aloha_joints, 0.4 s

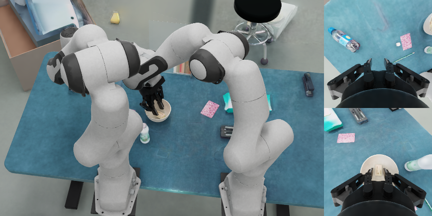R joints 35 32 15 -111 -12 113 134, 335 111 48, -27 -40 -88, -85 53 2, 34. L joints 44 -11 -19 -156 -7 145 19, 355 428 143, 0 0 -100, -53 -85 0, 40. Camera -701 26 1492, 58 4 -81, 6 -100 0
[0.775, -0.196, -0.328, -2.721, -0.118, 2.532, 0.331, 0.47, 0.602, 0.565, 0.262, -1.932, -0.212, 1.967, 2.335, 0.41]

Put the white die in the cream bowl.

[0.777, -0.157, -0.399, -2.722, -0.031, 2.529, 0.138, 0.47, 0.403, 0.045, 0.309, -2.463, 0.017, 2.385, 1.799, 0.45]
